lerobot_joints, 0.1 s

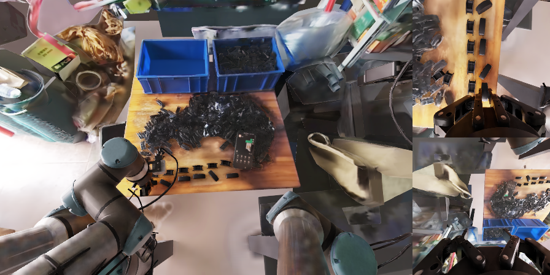R joints 45 -126 110 -95 -69 -42, 378 -369 436, 49 1 -87, -1 100 0, 88. L joints 49 -112 155 -132 -90 -137, 258 259 37, 0 0 -100, -99 -10 0, 18. Camera 72 62 768, 46 -4 -89, -5 -100 2
{"right_j1.pos": 44.7, "right_j2.pos": -126.2, "right_j3.pos": 109.6, "right_j4.pos": -94.7, "right_j5.pos": -69.2, "right_j6.pos": -42.0, "right_grip.pos": 100, "left_j1.pos": 48.6, "left_j2.pos": -112.4, "left_j3.pos": 154.9, "left_j4.pos": -132.5, "left_j5.pos": -90.0, "left_j6.pos": -137.3, "left_grip.pos": 21}

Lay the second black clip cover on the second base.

{"right_j1.pos": 44.7, "right_j2.pos": -126.2, "right_j3.pos": 109.6, "right_j4.pos": -94.7, "right_j5.pos": -69.2, "right_j6.pos": -42.0, "right_grip.pos": 100, "left_j1.pos": 48.6, "left_j2.pos": -113.3, "left_j3.pos": 154.6, "left_j4.pos": -131.4, "left_j5.pos": -90.0, "left_j6.pos": -137.2, "left_grip.pos": 0}
